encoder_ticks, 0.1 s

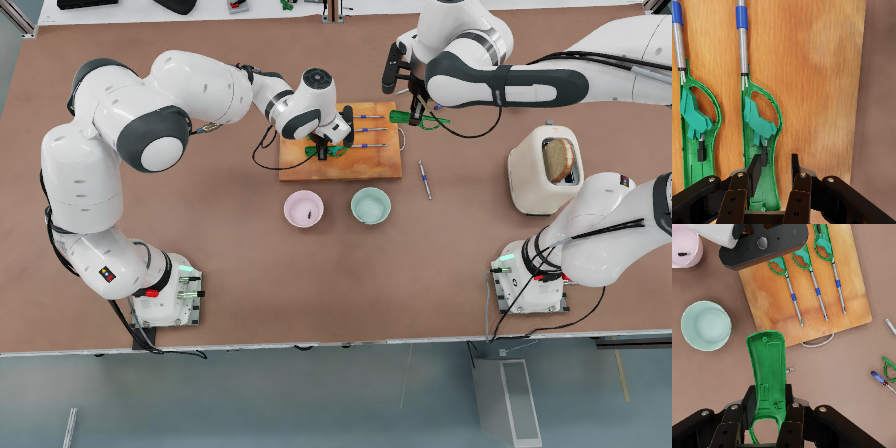R joints 63 -11 -18 -130 -3 119 -27, 343 -190 277, -1 0 -100, 96 -28 -1, 32. L joints -48 31 -4 -115 5 144 35, 383 58 38, 1 0 -100, -100 0 -1, 34. Camera -230 25 1098, 33 0 -94, -4 -100 -1
2768,1923,1838,564,2015,3404,1743,32,1498,2398,2005,742,2101,3692,2449,34

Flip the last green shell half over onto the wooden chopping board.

2768,1923,1838,564,2015,3404,1743,0,1502,2390,2003,746,2099,3678,2453,34
